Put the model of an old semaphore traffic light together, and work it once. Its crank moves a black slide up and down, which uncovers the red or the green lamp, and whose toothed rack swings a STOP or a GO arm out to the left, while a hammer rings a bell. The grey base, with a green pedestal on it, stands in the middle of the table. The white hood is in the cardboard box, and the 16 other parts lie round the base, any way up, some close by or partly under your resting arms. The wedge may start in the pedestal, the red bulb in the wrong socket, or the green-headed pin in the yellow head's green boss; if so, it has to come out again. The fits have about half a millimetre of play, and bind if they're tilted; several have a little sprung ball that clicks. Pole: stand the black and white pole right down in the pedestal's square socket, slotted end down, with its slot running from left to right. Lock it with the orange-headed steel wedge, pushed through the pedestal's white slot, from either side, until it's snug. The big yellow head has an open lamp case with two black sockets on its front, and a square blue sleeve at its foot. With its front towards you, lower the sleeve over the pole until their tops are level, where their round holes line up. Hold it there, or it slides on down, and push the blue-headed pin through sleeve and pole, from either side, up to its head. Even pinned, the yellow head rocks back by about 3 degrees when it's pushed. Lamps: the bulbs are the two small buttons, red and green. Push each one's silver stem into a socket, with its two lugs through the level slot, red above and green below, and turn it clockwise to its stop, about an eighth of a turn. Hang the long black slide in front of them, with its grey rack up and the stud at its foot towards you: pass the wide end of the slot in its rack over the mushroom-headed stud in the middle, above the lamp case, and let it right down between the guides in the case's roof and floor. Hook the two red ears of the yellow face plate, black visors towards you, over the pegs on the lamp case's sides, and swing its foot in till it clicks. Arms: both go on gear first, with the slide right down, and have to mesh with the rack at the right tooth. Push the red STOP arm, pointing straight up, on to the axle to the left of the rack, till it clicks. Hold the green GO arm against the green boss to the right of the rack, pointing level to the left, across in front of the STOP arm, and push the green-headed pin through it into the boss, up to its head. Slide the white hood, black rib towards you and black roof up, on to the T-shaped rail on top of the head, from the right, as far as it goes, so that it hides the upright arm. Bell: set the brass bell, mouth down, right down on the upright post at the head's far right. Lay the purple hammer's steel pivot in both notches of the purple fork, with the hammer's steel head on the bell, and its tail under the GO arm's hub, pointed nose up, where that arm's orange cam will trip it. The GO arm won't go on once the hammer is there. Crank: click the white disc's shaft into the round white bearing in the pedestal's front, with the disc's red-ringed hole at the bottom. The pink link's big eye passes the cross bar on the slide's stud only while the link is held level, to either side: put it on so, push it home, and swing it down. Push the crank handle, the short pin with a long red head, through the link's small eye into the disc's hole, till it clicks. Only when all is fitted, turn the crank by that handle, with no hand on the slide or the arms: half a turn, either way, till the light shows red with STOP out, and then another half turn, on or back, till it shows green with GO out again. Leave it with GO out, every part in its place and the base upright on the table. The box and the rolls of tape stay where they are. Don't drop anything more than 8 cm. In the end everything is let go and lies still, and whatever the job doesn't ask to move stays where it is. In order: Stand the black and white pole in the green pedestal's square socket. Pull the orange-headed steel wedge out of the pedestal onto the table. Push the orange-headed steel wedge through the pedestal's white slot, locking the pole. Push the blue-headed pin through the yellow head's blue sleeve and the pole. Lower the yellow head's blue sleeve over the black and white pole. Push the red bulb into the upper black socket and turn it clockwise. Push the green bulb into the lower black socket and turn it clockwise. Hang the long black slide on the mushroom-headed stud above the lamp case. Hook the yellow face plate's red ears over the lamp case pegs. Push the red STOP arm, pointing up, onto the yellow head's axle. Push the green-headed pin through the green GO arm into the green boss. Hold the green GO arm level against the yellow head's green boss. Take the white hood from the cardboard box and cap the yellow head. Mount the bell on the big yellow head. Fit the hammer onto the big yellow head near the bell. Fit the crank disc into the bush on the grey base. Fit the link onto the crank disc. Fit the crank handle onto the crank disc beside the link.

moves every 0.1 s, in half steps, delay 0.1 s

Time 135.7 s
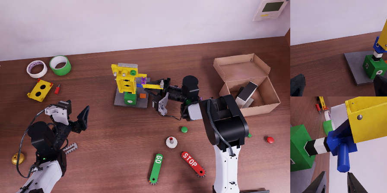C562 R501700369405505531504404528025 L433684340536517592593490465076

R632452534491532491519 L481442453518534497500
R643426549493544486509 L502444474518528503500
R653418558493554482500 L507450488516520505500
R665416552493558476500 L510456497514514507500
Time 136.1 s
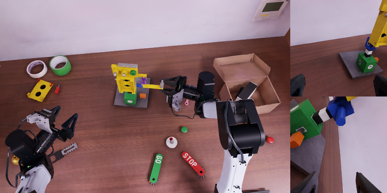C562 R519699373412519544504412547043 L430681334546513588588487455076

R672414545494560474500 L504460500514508507500
R675414521494558470500 L500462502514506507500
R674416501492558467500 L498462502514504507500
R670422472490554465500 L498468502512502507500
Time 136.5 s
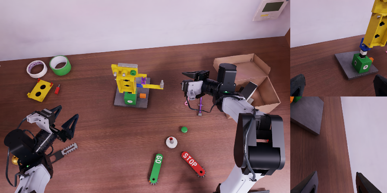C562 R542693375431541560508422562043 L431679334549511587587489452076

R665422454488550463500 L500478502508502504500
R658434442484546463500 L500490502
R652444435484544465500
R656476445480544467500
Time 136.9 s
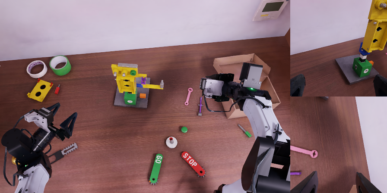C562 R563688364453563562513435575043 L431676334550509586587492451076

R661502456476546470500
R665524458472546472500
R665540452465546476500
R660552440459544479500
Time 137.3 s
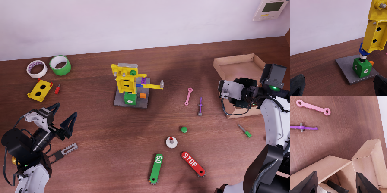C562 R584691356475579556524449583043 L431676334550509586587492451076

R657552428457544481500
R652544415457542481500
R646540405455540483500
R637536392453538485500
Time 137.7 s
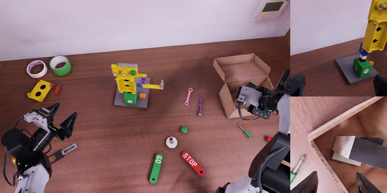C562 R604701343489593534540473587043 L431676334550509586587492451076

R629534384451536487500
R615536385455532489500
R601540388459526489500
R573542414470518492500
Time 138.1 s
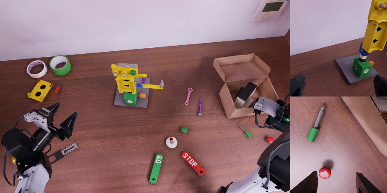C562 R620708327496599509555495584043 L431676334550509586587492451076

R552542441482512493500
R532526464492506496500
R520518469494504500500
R514516469496504502500
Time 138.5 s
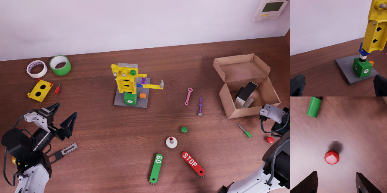C562 R624711323499600503557498582043 L431676334550509586587492451076

R514514471496504502500
R512512471
R512512471
R507512476
